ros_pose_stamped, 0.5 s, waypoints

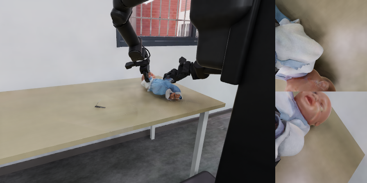R 481 -139 82, 82 7 -57, -27 -83 -49, 63. L 519 10 102, 22 -47 -85, 71 -52 47, 60. Camera -426 569 388, 84 -42 -34, -44 -90 1
right_pose: {position: {x: 0.4806, y: -0.1386, z: 0.0820}, orientation: {x: -0.851, y: 0.242, z: -0.436, w: 0.165}}
right_gripper: {position: 0.0625}
left_pose: {position: {x: 0.5191, y: 0.0099, z: 0.1020}, orientation: {x: 0.872, y: 0.408, z: -0.001, w: 0.271}}
left_gripper: {position: 0.0604}

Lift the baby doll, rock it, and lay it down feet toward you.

right_pose: {position: {x: 0.4787, y: -0.1331, z: 0.0778}, orientation: {x: -0.854, y: 0.235, z: -0.432, w: 0.167}}
right_gripper: {position: 0.0356}
left_pose: {position: {x: 0.5161, y: 0.0097, z: 0.0945}, orientation: {x: 0.872, y: 0.410, z: -0.004, w: 0.269}}
left_gripper: {position: 0.0314}
